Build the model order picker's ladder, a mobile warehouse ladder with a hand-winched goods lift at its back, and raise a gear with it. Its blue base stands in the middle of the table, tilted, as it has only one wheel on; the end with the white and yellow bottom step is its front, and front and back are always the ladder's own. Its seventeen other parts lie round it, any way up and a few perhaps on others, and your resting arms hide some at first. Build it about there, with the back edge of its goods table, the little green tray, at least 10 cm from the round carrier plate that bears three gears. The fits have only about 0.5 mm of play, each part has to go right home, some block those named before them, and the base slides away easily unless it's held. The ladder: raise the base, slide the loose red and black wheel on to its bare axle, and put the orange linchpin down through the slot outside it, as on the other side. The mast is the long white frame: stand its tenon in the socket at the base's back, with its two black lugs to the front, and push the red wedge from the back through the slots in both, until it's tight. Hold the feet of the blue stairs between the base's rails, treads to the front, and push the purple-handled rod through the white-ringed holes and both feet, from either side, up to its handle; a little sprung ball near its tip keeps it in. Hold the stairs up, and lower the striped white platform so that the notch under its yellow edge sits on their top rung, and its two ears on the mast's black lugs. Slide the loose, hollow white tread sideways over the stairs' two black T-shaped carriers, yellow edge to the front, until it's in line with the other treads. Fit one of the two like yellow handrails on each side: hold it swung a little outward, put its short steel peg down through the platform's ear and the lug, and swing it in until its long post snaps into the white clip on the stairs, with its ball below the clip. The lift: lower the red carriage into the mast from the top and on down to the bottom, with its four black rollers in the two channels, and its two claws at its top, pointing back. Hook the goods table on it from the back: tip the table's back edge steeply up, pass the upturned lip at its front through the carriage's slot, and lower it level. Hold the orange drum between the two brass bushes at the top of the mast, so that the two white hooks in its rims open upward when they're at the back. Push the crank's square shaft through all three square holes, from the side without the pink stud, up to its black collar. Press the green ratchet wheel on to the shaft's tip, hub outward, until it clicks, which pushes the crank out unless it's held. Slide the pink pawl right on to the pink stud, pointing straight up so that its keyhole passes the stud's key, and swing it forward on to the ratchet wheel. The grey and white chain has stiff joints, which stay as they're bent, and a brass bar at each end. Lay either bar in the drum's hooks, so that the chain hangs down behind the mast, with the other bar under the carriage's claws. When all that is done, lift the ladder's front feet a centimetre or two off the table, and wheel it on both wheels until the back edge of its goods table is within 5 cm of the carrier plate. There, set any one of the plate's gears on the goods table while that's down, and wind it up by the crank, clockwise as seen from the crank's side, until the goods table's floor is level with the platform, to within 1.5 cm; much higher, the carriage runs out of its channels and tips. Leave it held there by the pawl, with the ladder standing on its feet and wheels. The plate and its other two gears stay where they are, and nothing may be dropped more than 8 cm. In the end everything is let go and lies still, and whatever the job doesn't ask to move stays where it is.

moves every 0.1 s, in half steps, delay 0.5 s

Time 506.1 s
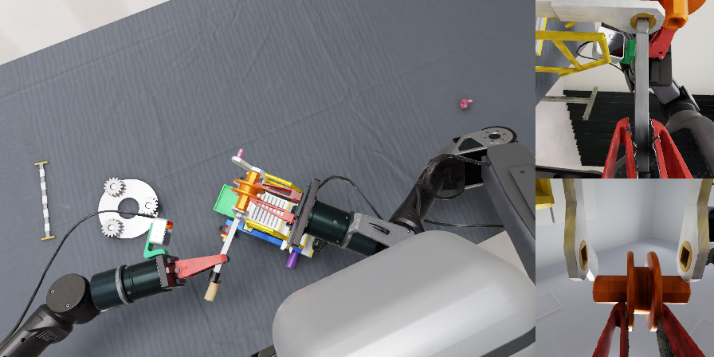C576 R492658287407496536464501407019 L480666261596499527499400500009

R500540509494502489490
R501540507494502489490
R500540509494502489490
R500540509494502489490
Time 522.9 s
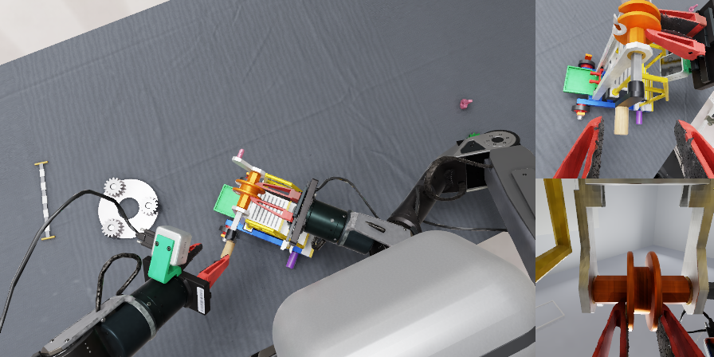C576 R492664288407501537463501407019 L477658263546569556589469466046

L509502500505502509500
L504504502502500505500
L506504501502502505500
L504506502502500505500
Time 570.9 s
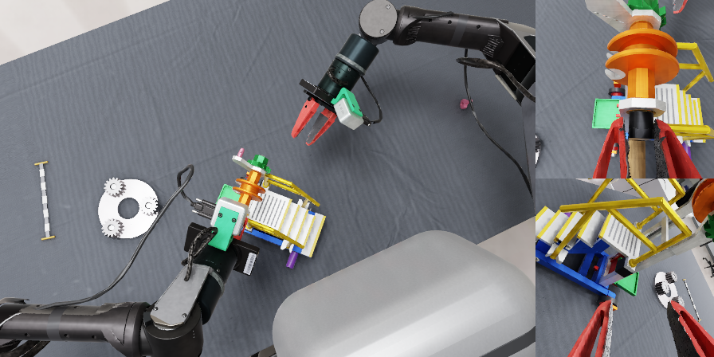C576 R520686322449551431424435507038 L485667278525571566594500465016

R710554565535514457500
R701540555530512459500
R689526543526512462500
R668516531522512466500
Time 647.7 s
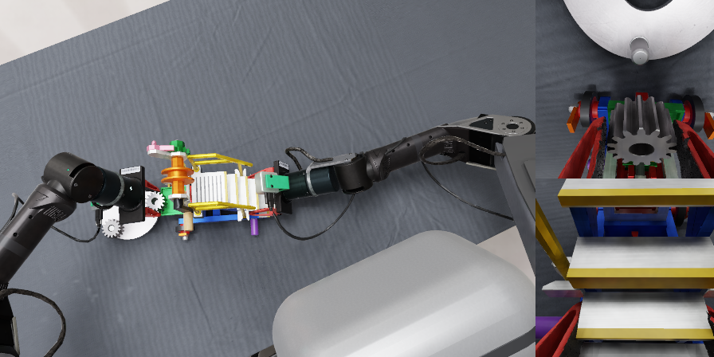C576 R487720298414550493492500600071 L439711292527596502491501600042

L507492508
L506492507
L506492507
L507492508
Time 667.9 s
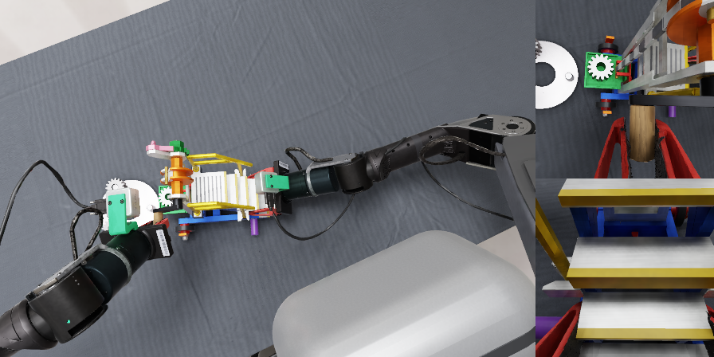C576 R487720298414550493492500600071 L452673277518584551596474507015

L511514501
L511514501
L513514501
L515516500
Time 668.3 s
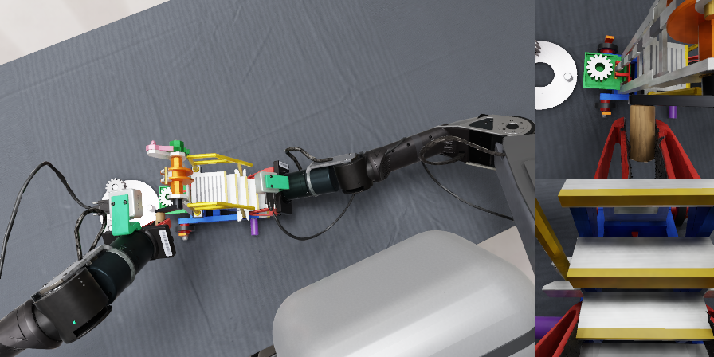C576 R487720298414550493492500600071 L452674277518584552596475508015

L515518500
L515518500
L518520499
L518520499
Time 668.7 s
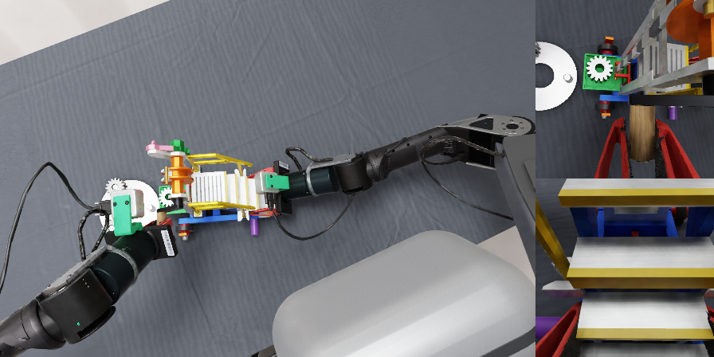C576 R487720298414550493492500600071 L453674277517583552597475508015

L518522499
L520522500
L522522499
L522524499
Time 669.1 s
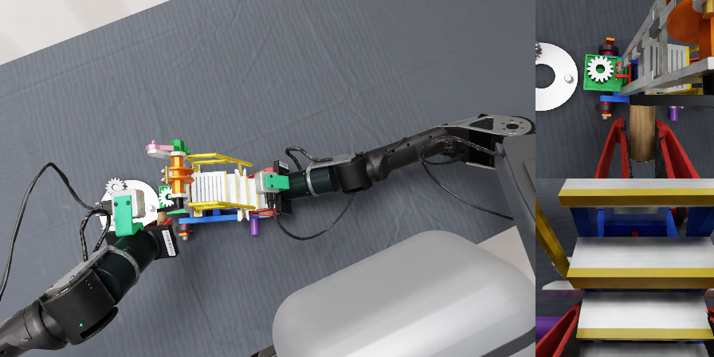C576 R487720298414550493492500600071 L453674277516583553597476508015

L524524500497504497490
L527526499495504496490
L527526499495504496490
L529526498494504493490
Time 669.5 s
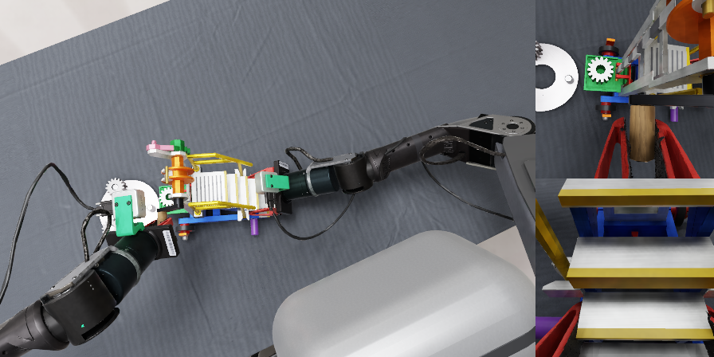C576 R488720298414550493492500600071 L453674277515583553597477509015

L528526497494504493490
L528526497494504493490
L528526497494504493490
L528526497494504493490
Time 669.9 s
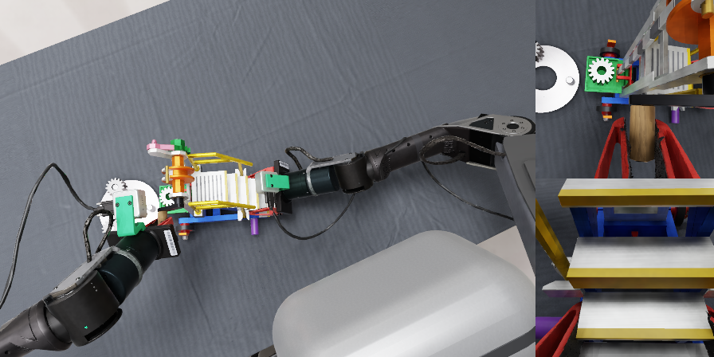C576 R488720298414550493492500600071 L453674277514583554597478509015

L528526497494504493490
L528526497494504493490
L528526497494504493490
L528526497494504493490
L528526497494506493490
L526526496494506493490
L526526496493504492490
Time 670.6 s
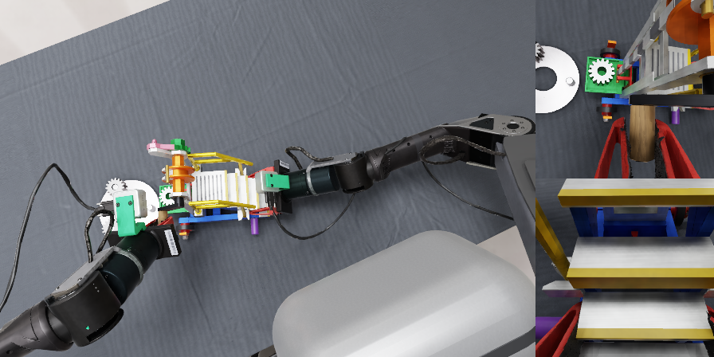C576 R488720298414550493492500600071 L453674278514582555597477509015

L528526497493504492490
L526526496494504493490
L517518497494504493490
L509512495494504493490
L500504496494504493490
L497502497495502496490
hold
L502506496
L505506498
L505506498
L505504498
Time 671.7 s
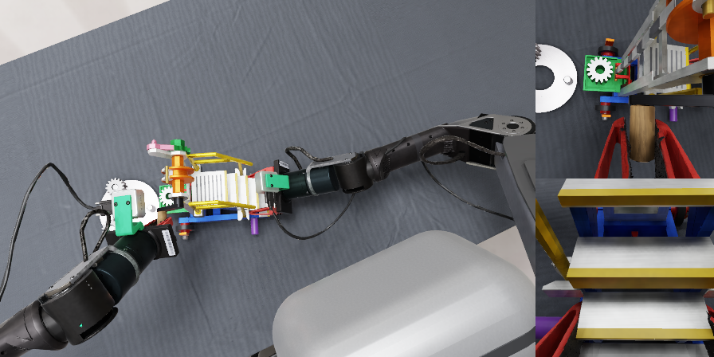C576 R488720298414550493492500600071 L453674277517583553597475508014

L505504498
L503506499
L503504499
L501504498
hold
L501502498498500499520
L501502498498500499520
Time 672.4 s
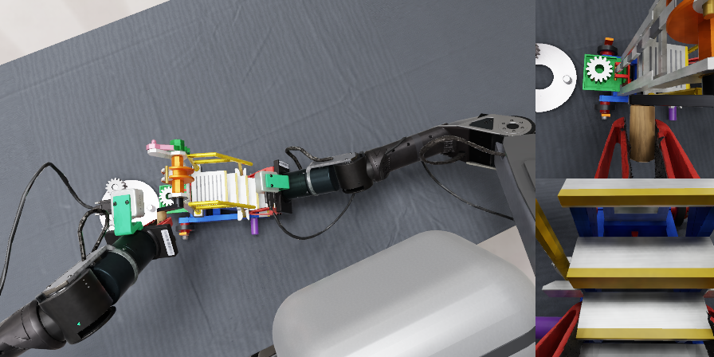C576 R488720298414550493492500600071 L453674277518583553596475508014

L500500500500502500515
L503500499
L499490493
L498480486
L496472485
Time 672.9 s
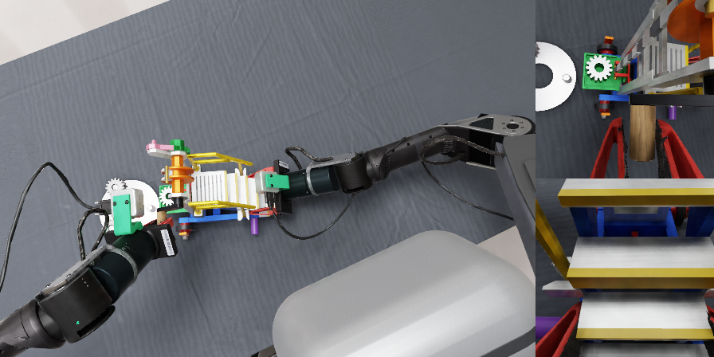C576 R488720298414550493492500600071 L453675277518583552596474508031

L492472488
L492472490
L490470489503502499500
L488466488503504499500
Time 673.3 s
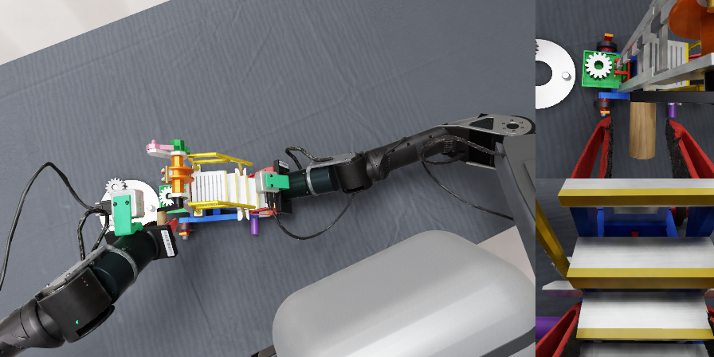C576 R488720298414550493492500600071 L453674276519584551596474508033

L487468490502502496500
L485478500502508492500
L478486510501514487500
L475500515500510485486
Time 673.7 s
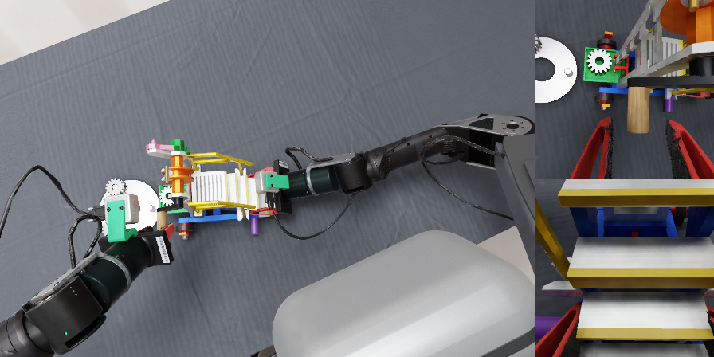C576 R488720298414550493492500600071 L452670273519584551596474507033

L478512519500508485486
L485522518498510486492
L487524518498510486500
L492518514498508490500
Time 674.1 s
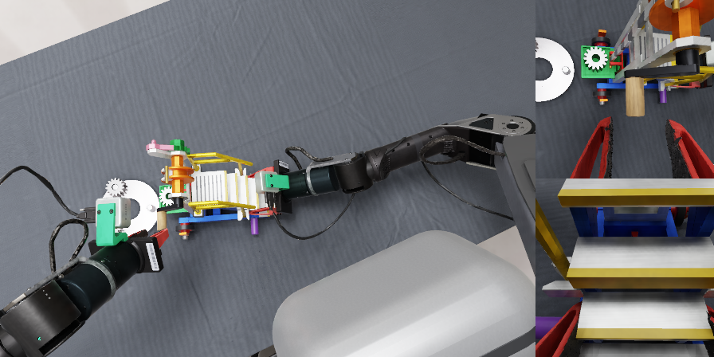C576 R488720298414550493492500600071 L450666272528583549595469498033

L492520512497506492489
L496520514500510491489
L494524517499510488495
L494526517499508488500
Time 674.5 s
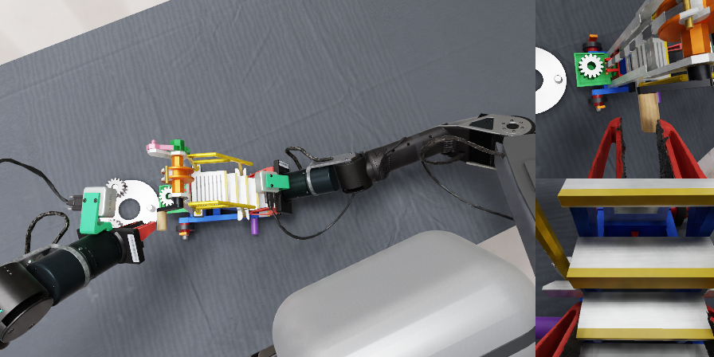C576 R488720298414550493492500600071 L447668276539580546591460491020

L496528518498508490500
L497528516498508490500
L499518513499506493500
L501518512499504493494
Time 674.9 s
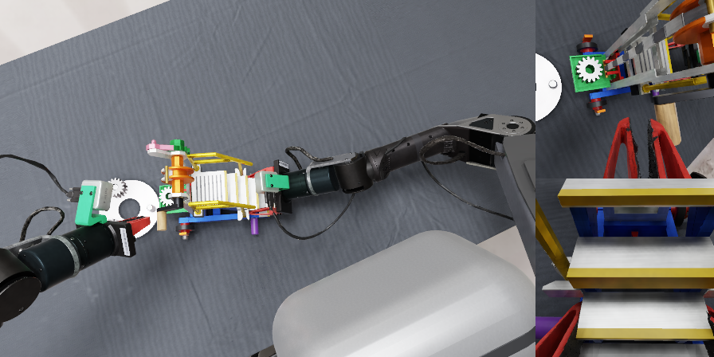C576 R488720298414550493492500600071 L445672278547577543588455486007

L500522513501506494494
L500526515499508493500
L500528515499508493500
L501528516500508491500
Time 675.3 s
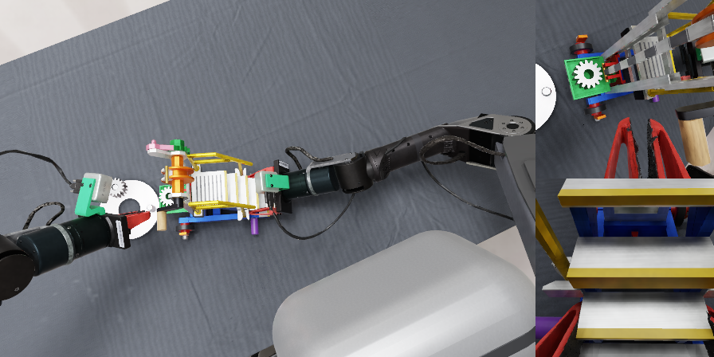C576 R488720298414550493492500600071 L444677281553575539584449482007

L501528516498508490500
L500530515497506492500
L500524513498506495500
L506524511498506495500
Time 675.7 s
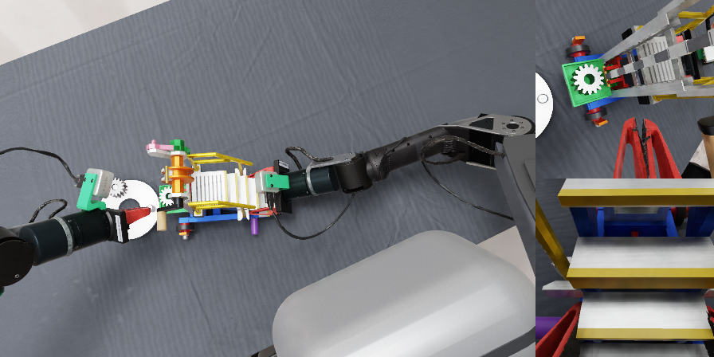C576 R488720298414550493492500600071 L443681284559572537581446478000

L507526514499506493500
L507528514499506493500
L508530512499506493500
L508528512500506496500
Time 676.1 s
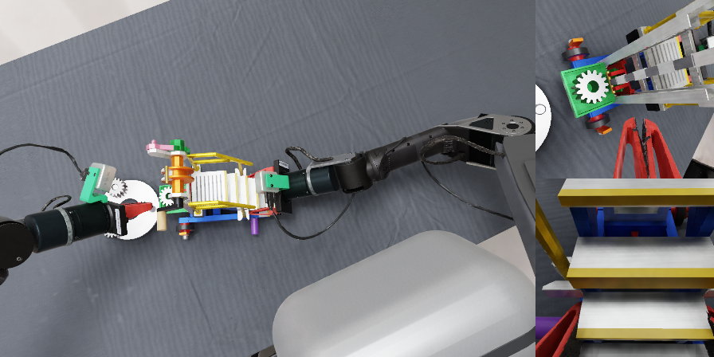C576 R488720298414550493492500600071 L443686286564569533577442474000

L508526512500506496500
L508522510500506496500
L507520510498504495500
L505518509498504495500
